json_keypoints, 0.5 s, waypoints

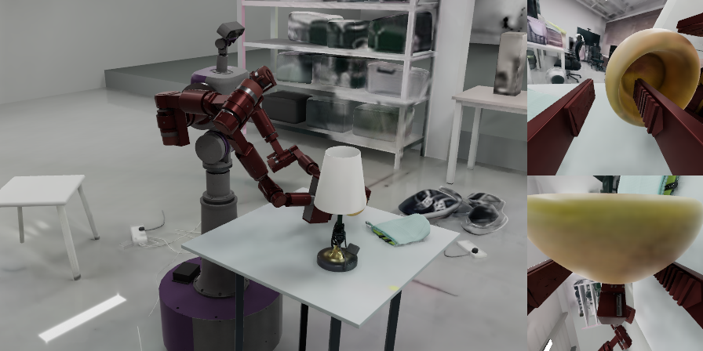R 574 -162 141, 56 80 -22, -17 -14 -97, 87. L 619 -132 125, 57 -82 -1, -79 -56 25, 40. Base. Camera 910 -1852 848, -33 88 -34, 93 36 0
{"right": {"points": [507.6, -258.3, 166.5, 583.6, -154.3, 192.9, 565.1, -169.6, 88.4]}, "left": {"points": [550.5, -33.5, 125.9, 595.7, -148.4, 132.5, 643.0, -115.1, 117.7]}, "base": [0.0, 0.0, 0.000]}

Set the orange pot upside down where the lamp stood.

{"right": {"points": [507.6, -258.4, 166.5, 582.4, -155.2, 186.9, 566.2, -168.8, 94.5]}, "left": {"points": [534.1, -8.5, 130.7, 578.8, -123.6, 137.9, 626.8, -90.0, 123.4]}}
